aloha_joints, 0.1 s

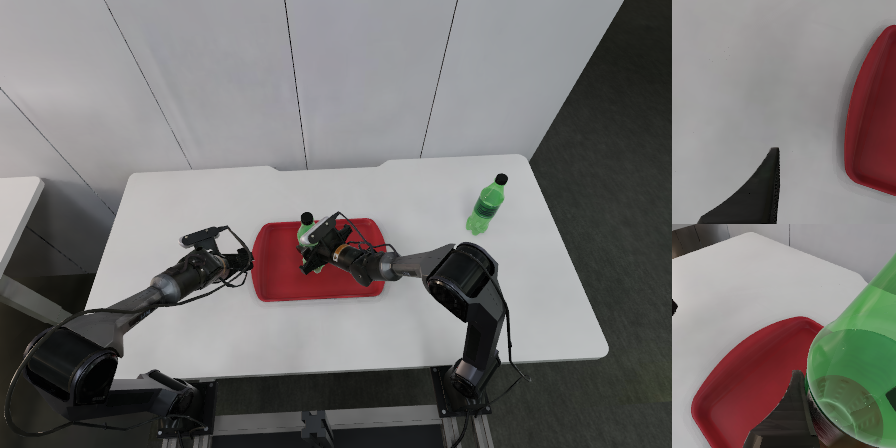R joints 43 106 -49 7 -23 -9, 352 16 154, 63 59 -51, 68 -73 1, 60. L joints -28 80 -41 29 37 -67, 286 231 159, 44 10 -89, 30 -95 4, 98. Camera -145 -34 987, 55 -2 -84, -7 -100 -2
[-0.485, 1.403, -0.713, 0.514, 0.649, -1.166, 0.99, 0.755, 1.853, -0.848, 0.120, -0.409, -0.150, 0.61]

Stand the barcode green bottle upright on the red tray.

[-0.485, 1.403, -0.713, 0.514, 0.649, -1.166, 0.99, 0.764, 1.899, -0.859, 0.127, -0.453, -0.150, 0.20]
